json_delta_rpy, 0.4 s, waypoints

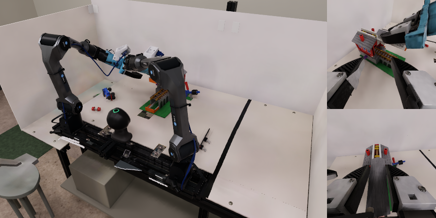R 374 20 334, 87 -6 -50, -7 -100 1, 43. L 347 133 315, 45 -77 -45, -86 -51 0, 69. Camera -543 -509 840, 71 40 -57, 49 -87 0

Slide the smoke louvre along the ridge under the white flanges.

{"right": {"position": {"x": 7.9, "y": 4.3, "z": 3.5}, "rotation": {"roll": 0.0, "pitch": 0.0, "yaw": 1.0}, "grip": 0.00}, "left": {"position": {"x": 0.1, "y": 0.1, "z": 0.1}, "grip": 0.75}}
